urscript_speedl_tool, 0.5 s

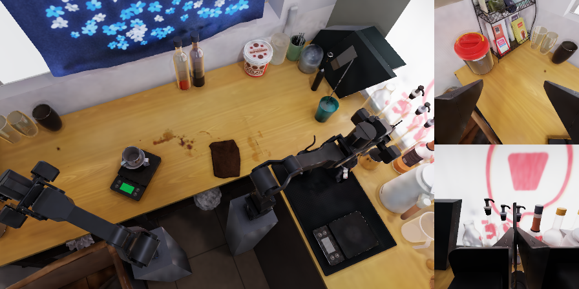R 566 848 464, 90 8 43, 43 0 -90, 2. L -573 852 255, -72 62 31, 40 1 91, 86. Camera 1143, 0 90 43, 100 0 0

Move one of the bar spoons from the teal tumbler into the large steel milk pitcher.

speedl(in_tool([-0.047, 0.000, -0.015, 0.00, 0.01, 0.00]), a=5) # right
rq_move(255) # right
speedl(in_tool([0.000, 0.000, 0.000, 0.00, 0.00, 0.00]), a=5) # left
rq_move(0) # left
